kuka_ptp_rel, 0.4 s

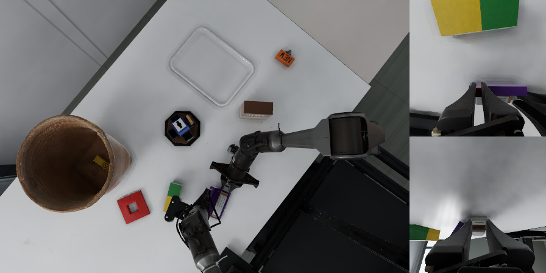R joints 46 120 -59 77 40 50, 209 75 18, -19 65 -73, -96 -28 0, 23. L joints -24 95 -48 -5 48 -40, 235 190 53, -5 -2 -100, 29 -96 0, 12. Camera 335 44 938, 5 -6 -100, -77 -64 0

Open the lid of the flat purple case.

R: GRIP(0.0)
L: PTP_REL {A1 0.00, A2 -0.09, A3 -0.06, A4 -0.04, A5 0.16, A6 0.02}
L: GRIP(34.4)
